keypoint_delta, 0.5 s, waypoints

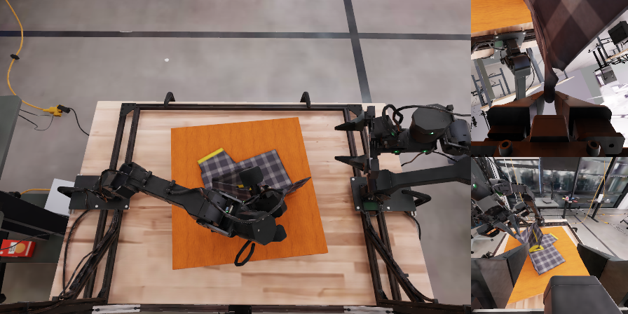R 261 650 330, -94 33 13, 13 0 99, 80. L 116 729 222, 72 46 52, -37 -38 85, 12. Camera 1024, 0 91 41, 100 0 0

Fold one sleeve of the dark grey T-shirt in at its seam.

R500500500 L503505489507499490499490510
